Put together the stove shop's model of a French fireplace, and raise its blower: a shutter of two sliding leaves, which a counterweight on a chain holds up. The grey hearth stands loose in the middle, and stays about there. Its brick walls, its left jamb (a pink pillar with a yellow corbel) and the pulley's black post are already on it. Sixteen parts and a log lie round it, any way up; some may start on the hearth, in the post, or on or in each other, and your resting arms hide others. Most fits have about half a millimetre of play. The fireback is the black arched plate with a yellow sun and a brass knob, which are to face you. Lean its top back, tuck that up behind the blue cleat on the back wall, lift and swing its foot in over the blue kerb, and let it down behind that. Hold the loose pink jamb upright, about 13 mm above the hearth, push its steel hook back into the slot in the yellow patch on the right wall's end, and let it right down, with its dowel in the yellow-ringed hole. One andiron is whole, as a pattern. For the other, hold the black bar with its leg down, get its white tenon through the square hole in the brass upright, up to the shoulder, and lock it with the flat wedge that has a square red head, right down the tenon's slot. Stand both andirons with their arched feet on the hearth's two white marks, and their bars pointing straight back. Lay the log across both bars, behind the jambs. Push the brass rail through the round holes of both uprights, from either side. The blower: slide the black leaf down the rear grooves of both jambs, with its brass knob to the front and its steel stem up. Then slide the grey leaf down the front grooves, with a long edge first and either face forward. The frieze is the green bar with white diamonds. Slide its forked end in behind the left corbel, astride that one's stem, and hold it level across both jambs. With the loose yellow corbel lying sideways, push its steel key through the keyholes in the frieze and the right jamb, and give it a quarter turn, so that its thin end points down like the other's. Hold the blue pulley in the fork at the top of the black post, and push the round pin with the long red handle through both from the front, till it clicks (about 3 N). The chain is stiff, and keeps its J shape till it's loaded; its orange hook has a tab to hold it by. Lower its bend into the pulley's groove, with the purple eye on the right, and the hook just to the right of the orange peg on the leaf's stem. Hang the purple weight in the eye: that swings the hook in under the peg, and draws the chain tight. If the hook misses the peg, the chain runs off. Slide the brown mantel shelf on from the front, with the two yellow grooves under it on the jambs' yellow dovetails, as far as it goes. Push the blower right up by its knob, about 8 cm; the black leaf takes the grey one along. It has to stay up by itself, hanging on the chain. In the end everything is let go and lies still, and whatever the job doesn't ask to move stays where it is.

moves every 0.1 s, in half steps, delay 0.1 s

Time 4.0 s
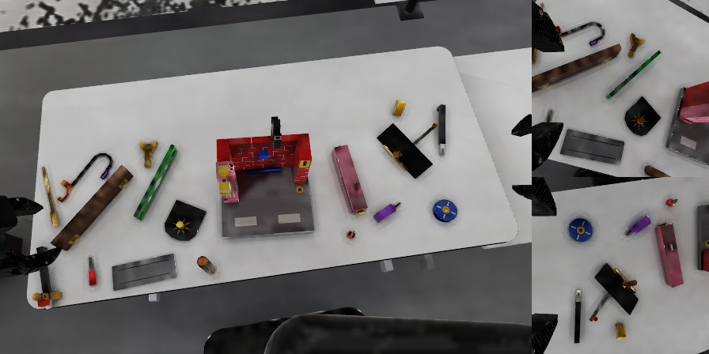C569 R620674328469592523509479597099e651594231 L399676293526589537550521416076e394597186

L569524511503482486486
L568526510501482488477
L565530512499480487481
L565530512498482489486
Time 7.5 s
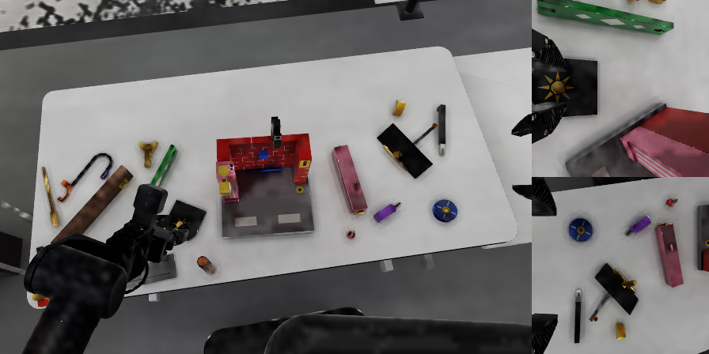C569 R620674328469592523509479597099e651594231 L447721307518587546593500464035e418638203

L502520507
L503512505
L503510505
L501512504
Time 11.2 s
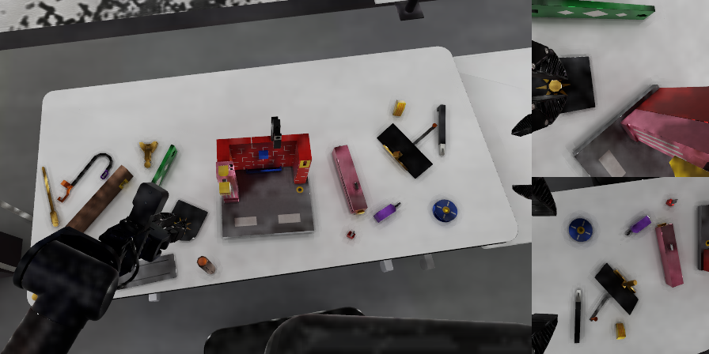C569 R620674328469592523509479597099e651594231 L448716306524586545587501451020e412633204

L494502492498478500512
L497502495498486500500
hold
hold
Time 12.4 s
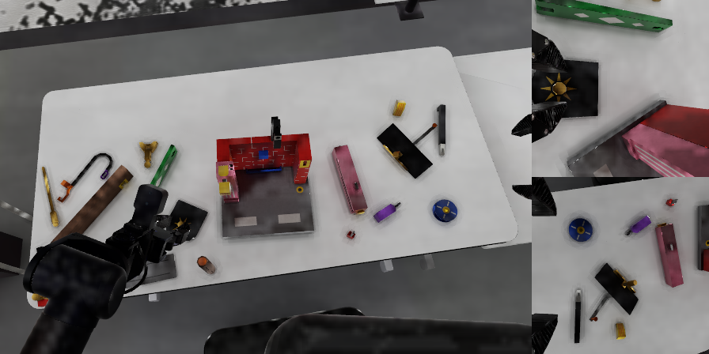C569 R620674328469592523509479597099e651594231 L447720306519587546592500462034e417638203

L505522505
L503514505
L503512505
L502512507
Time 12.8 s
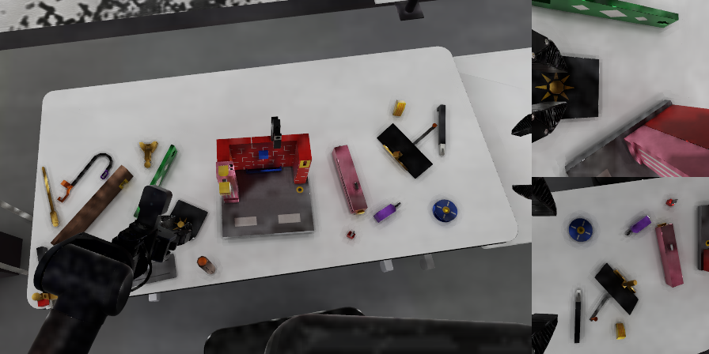C569 R620674328469592523509479597099e651594231 L448724307519587546592500462034e419639205

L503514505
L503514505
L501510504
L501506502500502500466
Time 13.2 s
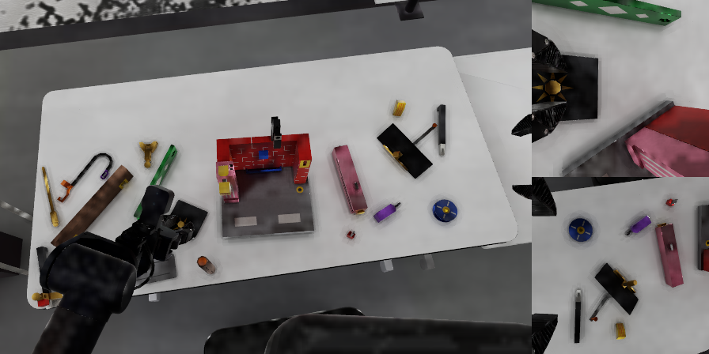C569 R620674328469592523509479597099e651594231 L448727308519587546592500462034e420640206

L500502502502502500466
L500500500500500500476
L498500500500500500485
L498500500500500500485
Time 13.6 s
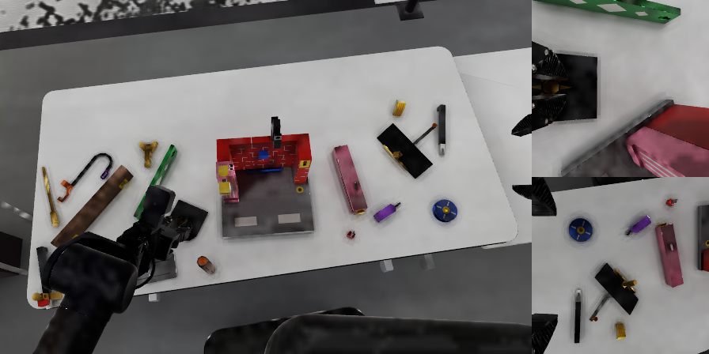C569 R620674328469592523509479597099e651594231 L448727309519587546592500461016e420640206

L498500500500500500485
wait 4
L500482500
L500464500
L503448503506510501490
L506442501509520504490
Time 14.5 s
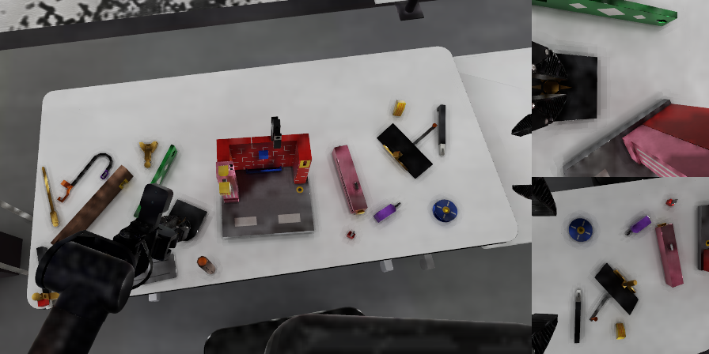C569 R620674328469592523509479597099e651594231 L448723308520587546592500460016e418638205

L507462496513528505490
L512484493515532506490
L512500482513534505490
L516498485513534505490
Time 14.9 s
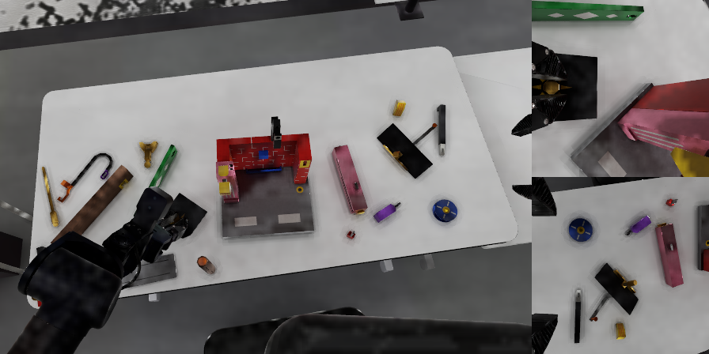C569 R620674328469592523509479597099e651594231 L449716308526583550582509443016e411632203

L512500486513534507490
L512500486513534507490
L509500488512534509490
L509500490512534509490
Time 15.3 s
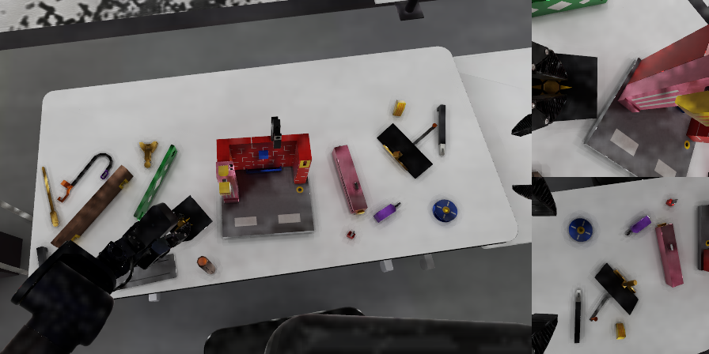C569 R620674328469592523509479597099e651594231 L451715306535579550564519426016e406626201

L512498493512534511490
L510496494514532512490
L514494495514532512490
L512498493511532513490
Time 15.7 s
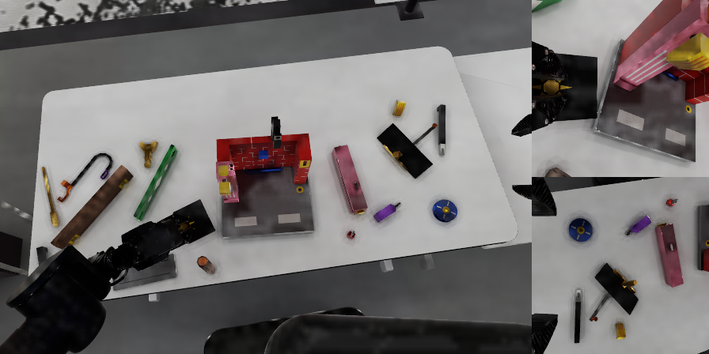C569 R620674328469592523509479597099e651594231 L454715304540578548542531415016e403623202

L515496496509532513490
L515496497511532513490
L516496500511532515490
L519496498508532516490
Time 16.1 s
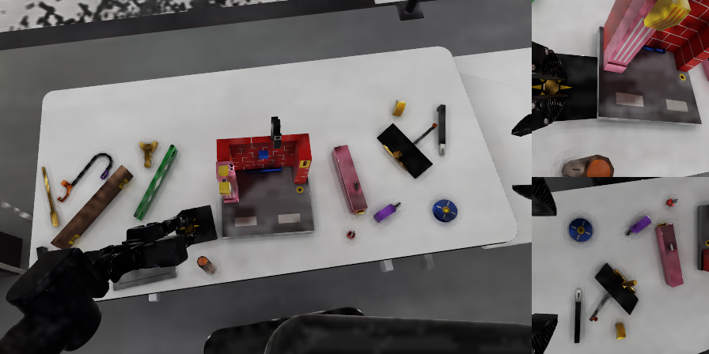C569 R620674328469592523509479597099e651594231 L457714302544578544517541410016e402621204

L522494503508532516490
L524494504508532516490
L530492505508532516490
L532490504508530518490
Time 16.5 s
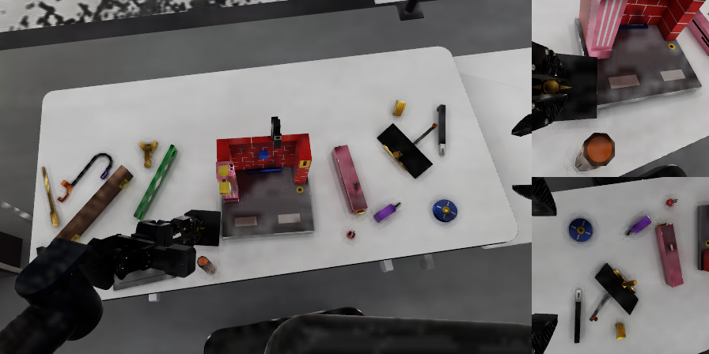C569 R620674328469592523509479597099e651594231 L460714302543582538490546412016e402621208

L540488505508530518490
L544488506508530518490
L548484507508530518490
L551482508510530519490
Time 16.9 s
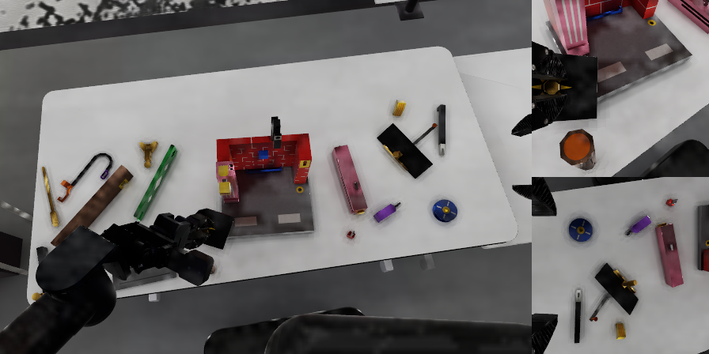C569 R620674328469592523509479597099e651594231 L467713302537587533464547419016e403623212

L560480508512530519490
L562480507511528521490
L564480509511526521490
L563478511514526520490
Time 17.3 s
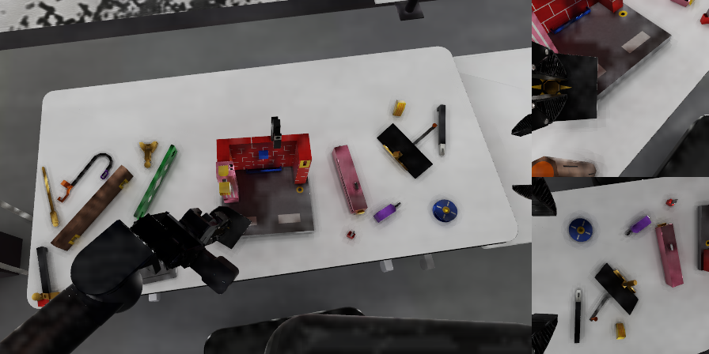C569 R620674328469592523509479597099e651594231 L477710303529590532440543433016e407627217

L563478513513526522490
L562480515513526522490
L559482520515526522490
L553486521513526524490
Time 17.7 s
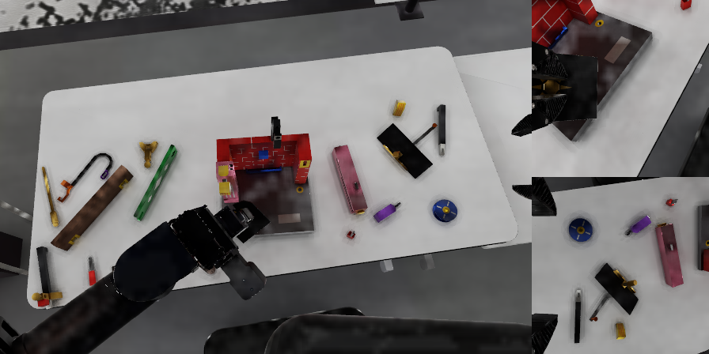C569 R620674328469592523509479597099e651594231 L487707305520591536422537449016e413632224

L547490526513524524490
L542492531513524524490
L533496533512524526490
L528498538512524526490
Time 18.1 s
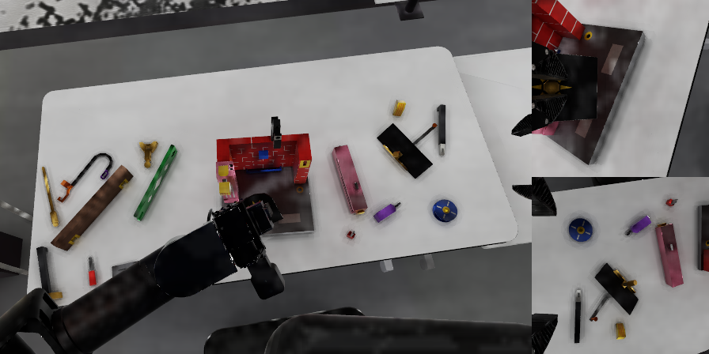C569 R620674328469592523509479597099e651594231 L496706310510590542409525467016e421635234

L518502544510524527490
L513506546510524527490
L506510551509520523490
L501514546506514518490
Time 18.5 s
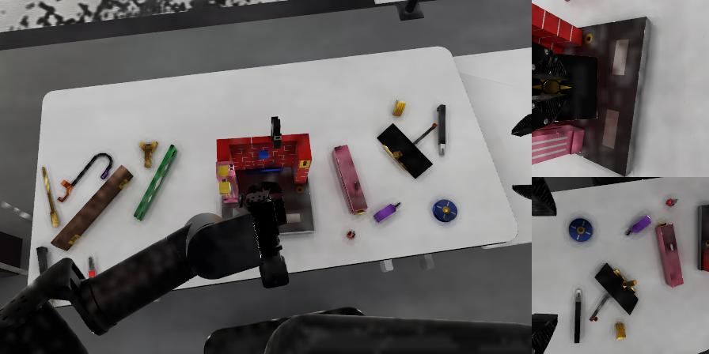C569 R620674328469592523509479597099e651594231 L499707318500588547401508485016e427635244

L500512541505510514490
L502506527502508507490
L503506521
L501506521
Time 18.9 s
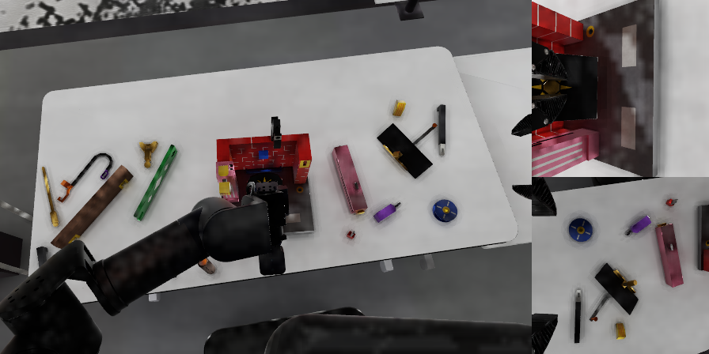C569 R620674328469592523509479597099e651594231 L499710325496587549400500492016e431634249

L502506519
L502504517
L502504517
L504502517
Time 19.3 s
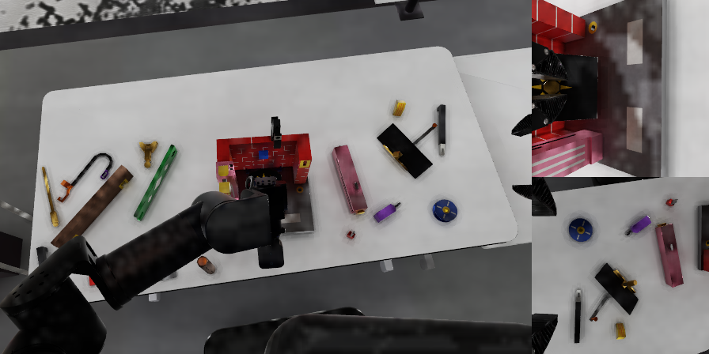C569 R620674328469592523509479597099e651594231 L498711328496587549400500492016e433634251

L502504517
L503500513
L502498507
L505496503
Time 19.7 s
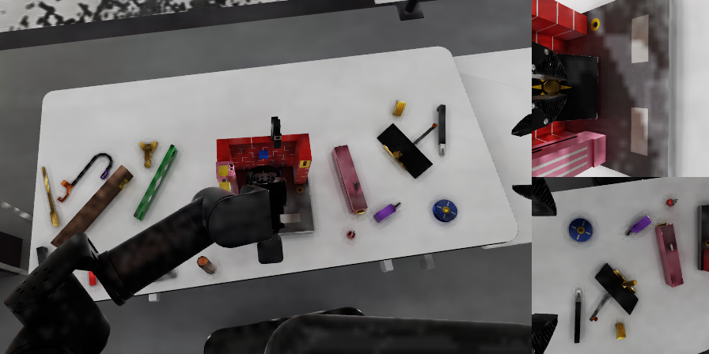C569 R620674328469592523509479597099e651594231 L498712330496587549400500492016e434633252

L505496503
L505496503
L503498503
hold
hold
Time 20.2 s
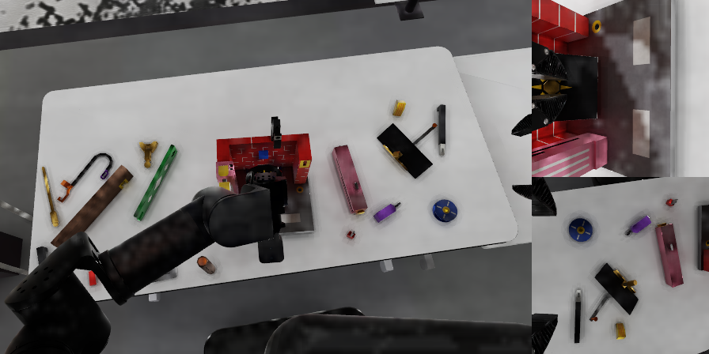C569 R620674328469592523509479597099e651594231 L499712331497587550400501492016e434633252

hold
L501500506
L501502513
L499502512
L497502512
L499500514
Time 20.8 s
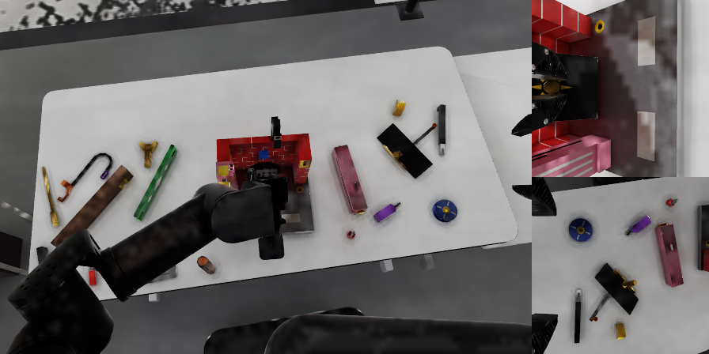C569 R620674328469592523509479597099e651594231 L499712332497587550400501492016e435633253

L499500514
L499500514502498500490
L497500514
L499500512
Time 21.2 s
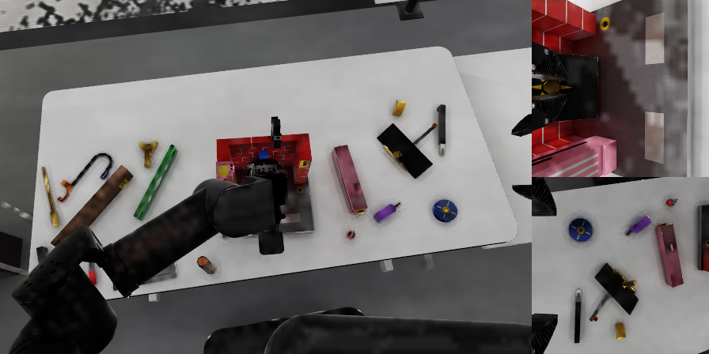C569 R620674328469592523509479597099e651594231 L499713335496586550400500492016e436633254

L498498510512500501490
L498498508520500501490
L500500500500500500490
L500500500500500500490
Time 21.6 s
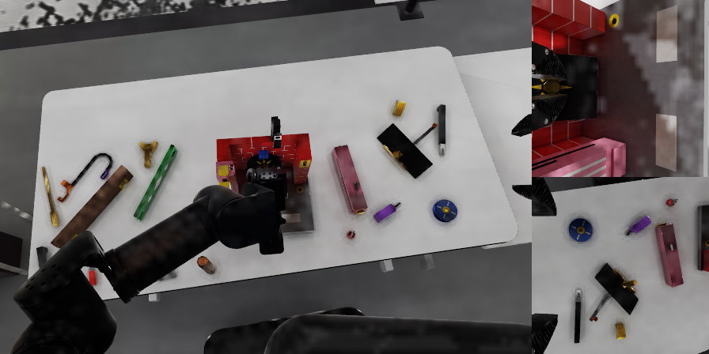C569 R620674328469592523509479597099e651594231 L498713337496583556400500492016e436634253

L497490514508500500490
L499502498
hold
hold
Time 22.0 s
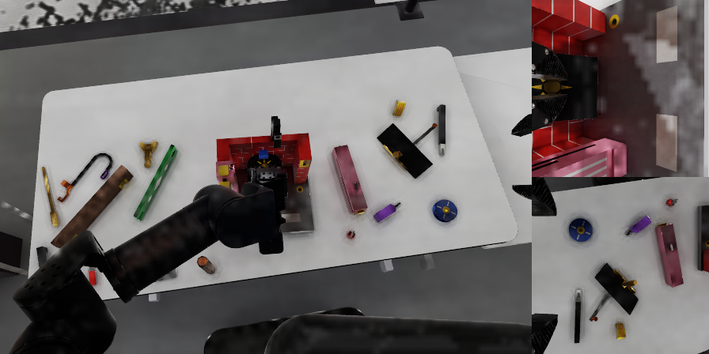C569 R620674328469592523509479597099e651594231 L498712338496582557400500493016e436634253

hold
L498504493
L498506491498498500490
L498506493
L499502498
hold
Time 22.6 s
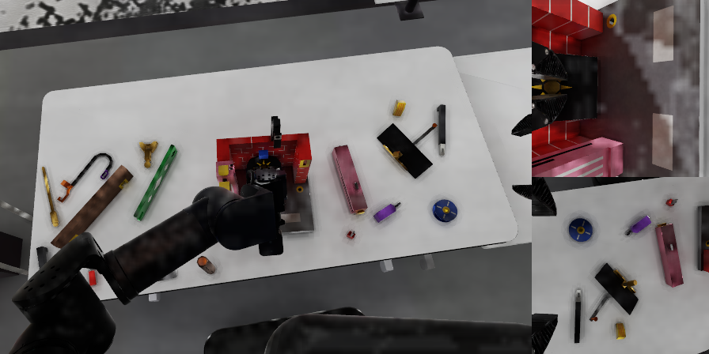C569 R620674328469592523509479597099e651594231 L498712337496582557400501492016e435634252

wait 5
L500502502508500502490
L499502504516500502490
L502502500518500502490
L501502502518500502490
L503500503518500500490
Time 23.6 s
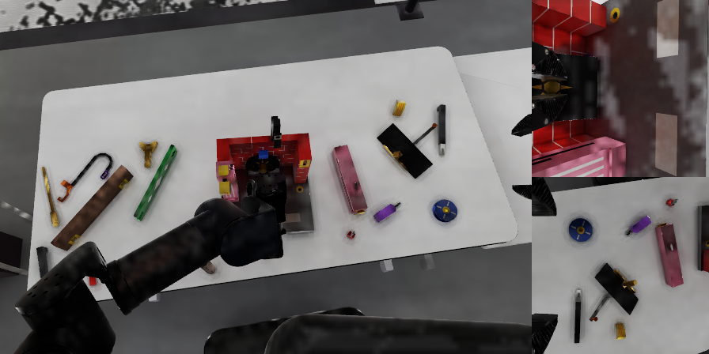C569 R620674328469592523509479597099e651594231 L497712338494575566400500491016e435636249

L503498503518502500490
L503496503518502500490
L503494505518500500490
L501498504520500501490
